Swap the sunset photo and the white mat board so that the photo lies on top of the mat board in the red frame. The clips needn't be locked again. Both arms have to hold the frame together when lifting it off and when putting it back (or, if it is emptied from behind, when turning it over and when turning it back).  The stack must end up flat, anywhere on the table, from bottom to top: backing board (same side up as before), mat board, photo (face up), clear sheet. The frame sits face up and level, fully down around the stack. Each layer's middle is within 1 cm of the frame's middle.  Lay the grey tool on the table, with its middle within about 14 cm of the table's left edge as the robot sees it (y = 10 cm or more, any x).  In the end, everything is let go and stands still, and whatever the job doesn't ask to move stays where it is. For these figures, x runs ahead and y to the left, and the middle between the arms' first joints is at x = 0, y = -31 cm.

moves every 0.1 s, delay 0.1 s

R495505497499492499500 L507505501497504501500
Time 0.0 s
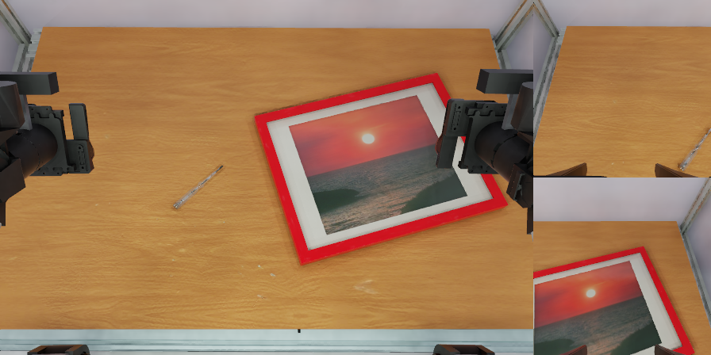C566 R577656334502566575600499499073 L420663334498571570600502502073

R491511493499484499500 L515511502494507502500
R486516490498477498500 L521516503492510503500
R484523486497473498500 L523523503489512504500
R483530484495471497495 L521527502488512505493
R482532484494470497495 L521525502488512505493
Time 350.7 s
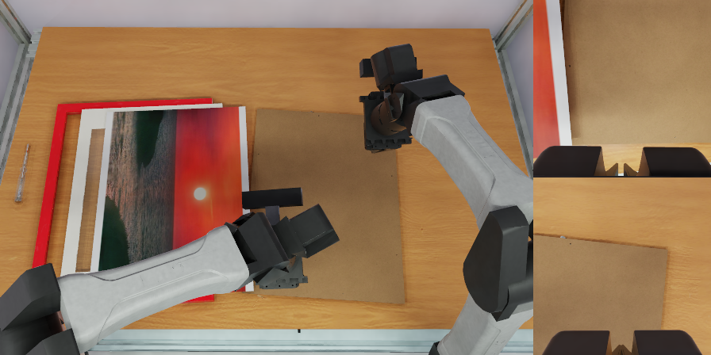C566 R554692350500593537600499504000 L508694288517596523598482502006

R535500482500499501500 L467491509498503500500
R541501477500500501500 L460491513498503501500
R534500482 L469491510499503500500
R532500481500500501500 L470491509499503500508
R534501480 L467492509498503500508
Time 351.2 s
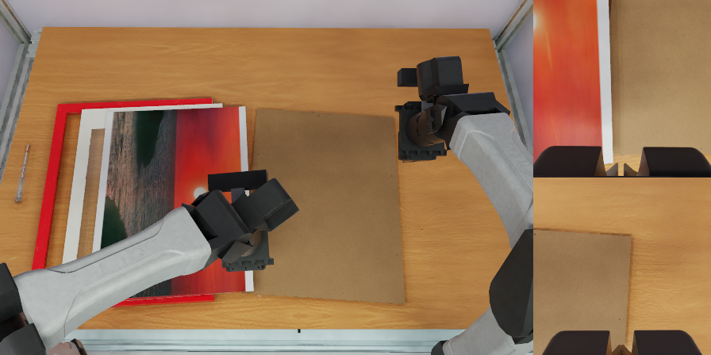C566 R568692345501592538600499500000 L495693294514597522599485503007

R540502477500500501500 L460493512497502500500
R532502482 L470492509498503499500
R530502482501499500500 L470492508498504500500
R532503480 L468493508498504500500
R539504476500500501500 L460493512498503500500
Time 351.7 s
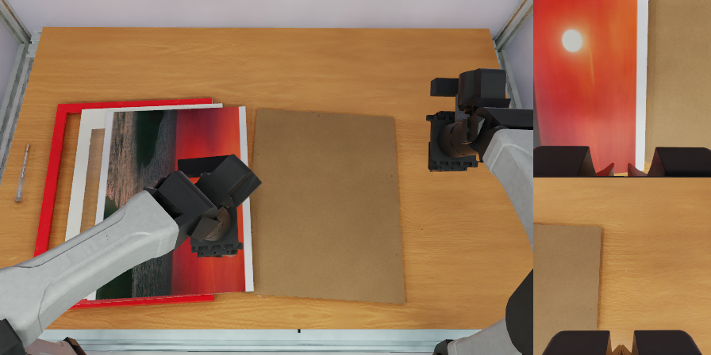C566 R580691340502592539600499497000 L482693300511598519599488504014

R531503481 L470493508499503499500
R522513484 L471493508499504500506
R516524486 L469493508499504500506
R515533483499498501500 L461493512499503500505
R514527483 L470493508499504499500
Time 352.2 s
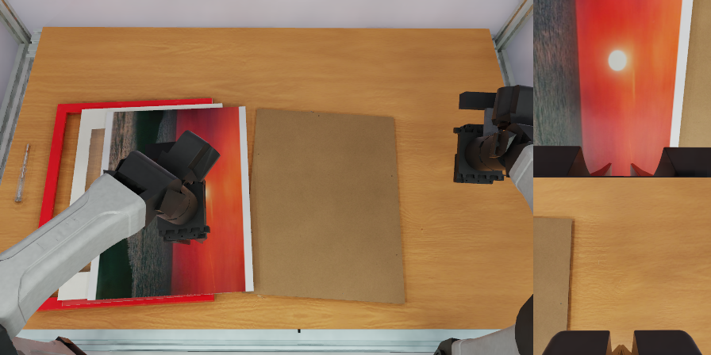C566 R592695336502591541600500495000 L468692306508598517599491506020

R507516486 L471493508499505500500
R503509490 L469494509499505500500
R501507492 L462493513499503500500
R501507491 L472493511500503499500
R502507491 L473492512500504499507
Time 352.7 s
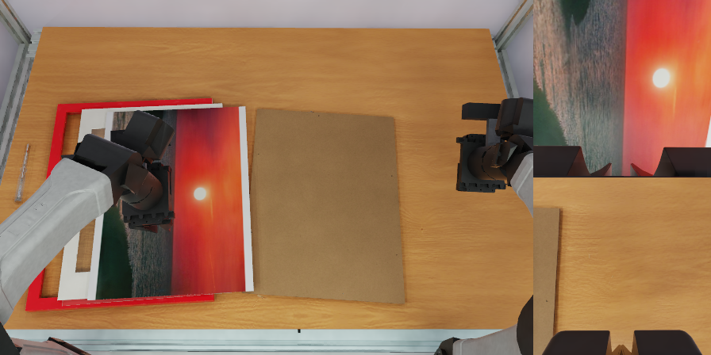C566 R594699334502591541600500495000 L453692310505599514600494508020

R502507491 L471492515500504499507
R502504493 L464491519500503500500
R501501497 L475492518501504500500
L475493518501505500500
R500498500 L471493519500504500500
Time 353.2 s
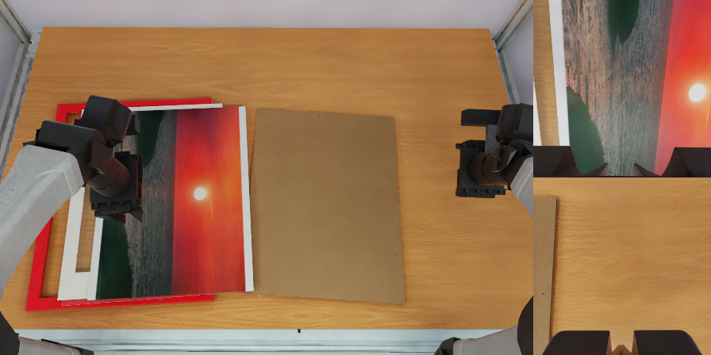C566 R594701332501592539600500496000 L440691315503599512600496508027

L462493522500503501500
L472494518501503500500
L472494518501504500507
L469493519500503501507
L462493523500502501505
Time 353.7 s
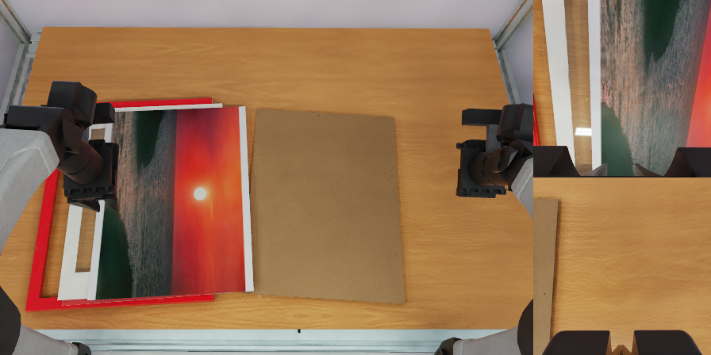C566 R594700332501592540600500496000 L428691320501599510600498508032

L471494518
L470498518501503501500
L468500518500503502500
L465502519500502502500
L470501516
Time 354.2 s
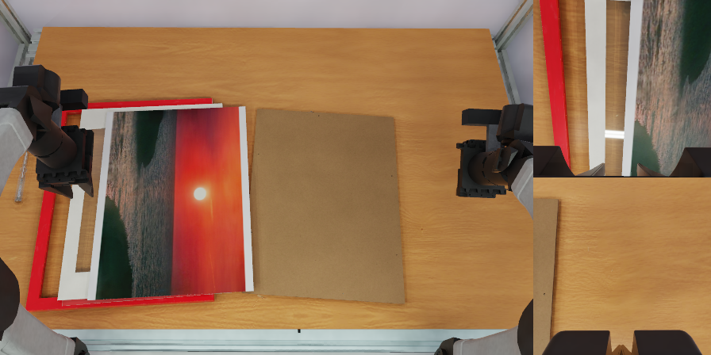C566 R594700332501592540600500496000 L415691327500600509600499509035

L481506511501503501500
L489509509501503501500
L493512507
L494515503
L495515500
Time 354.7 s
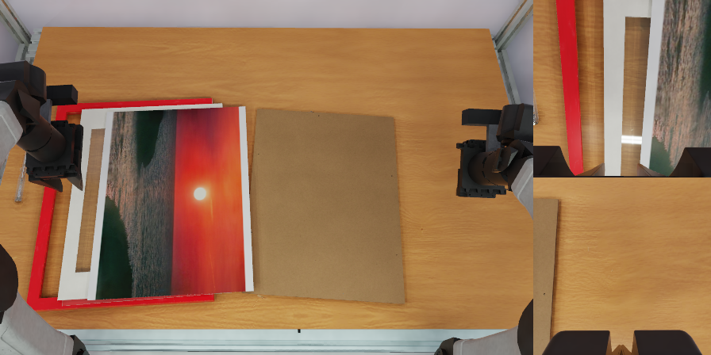C566 R594700332501592540600500496000 L410694330499599511600500507035

L495515498
L494514498
L494513498
L494513498
L495511498
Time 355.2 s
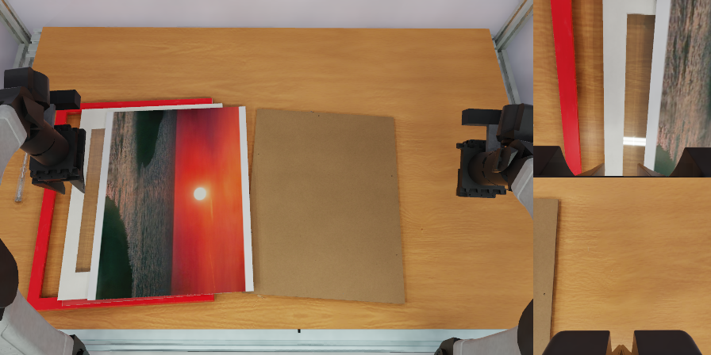C566 R594700332501592540600500496000 L409698331499599511600500507035

L496508498
L496506499
L496505499
L496505499
L496505499
L497504499
L498503499
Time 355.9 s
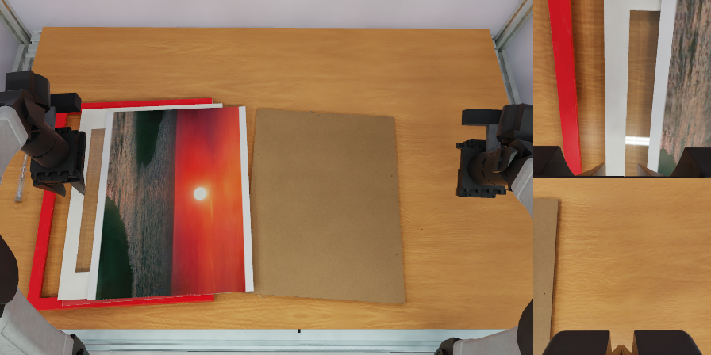C566 R594700332501592540600500496000 L408700330499600510600500507035

hold
hold
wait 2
L499506500
L498512500
L498511498
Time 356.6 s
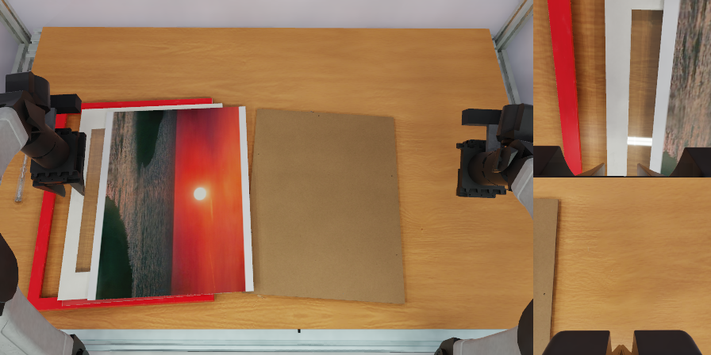C566 R594700332501592540600500496000 L408701331499600510600500507035

L498510497
L498508499
L498508500
L499508499
L499508499
